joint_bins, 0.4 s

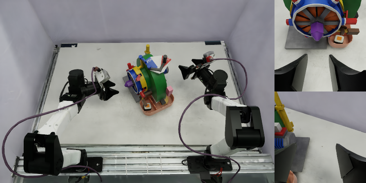R joints -2 89 38 56 -32 7, 437 -220 216, 86 50 8, 51 -86 -6, 80. L joints -6 73 45 0 55 24, 320 140 189, 42 -87 -27, -90 -44 0, 43. Camera -165 18 971, 51 2 -86, -1 -100 -2

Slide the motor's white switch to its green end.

137 140 128 137 136 124 249 128 128 128 128 128 128 133
